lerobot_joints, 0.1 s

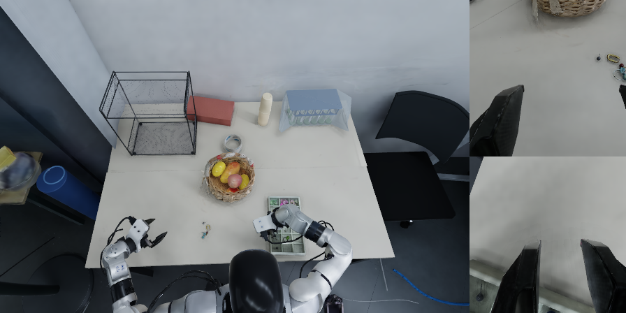R joints -68 -62 65 -9 29 21 62, 235 -65 57, -17 51 -84, 96 29 -2, 26. L joints 12 75 30 13 -48 12 -71, 249 304 144, 61 -61 -50, -70 -71 1, 63. Camera 23 56 1056, 48 -3 -88, -4 -100 1
{"right_j1.pos": -68.2, "right_j2.pos": -62.0, "right_j3.pos": 64.9, "right_j4.pos": -8.6, "right_j5.pos": 29.1, "right_j6.pos": 21.3, "right_j7.pos": 62.1, "right_grip.pos": 32, "left_j1.pos": 12.4, "left_j2.pos": 75.3, "left_j3.pos": 29.7, "left_j4.pos": 13.4, "left_j5.pos": -48.3, "left_j6.pos": 11.6, "left_j7.pos": -70.7, "left_grip.pos": 77}

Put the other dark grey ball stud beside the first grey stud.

{"right_j1.pos": -69.9, "right_j2.pos": -54.4, "right_j3.pos": 63.2, "right_j4.pos": -9.1, "right_j5.pos": 33.5, "right_j6.pos": 33.3, "right_j7.pos": 53.9, "right_grip.pos": 32, "left_j1.pos": 12.4, "left_j2.pos": 75.3, "left_j3.pos": 29.7, "left_j4.pos": 13.4, "left_j5.pos": -48.3, "left_j6.pos": 11.6, "left_j7.pos": -70.7, "left_grip.pos": 78}
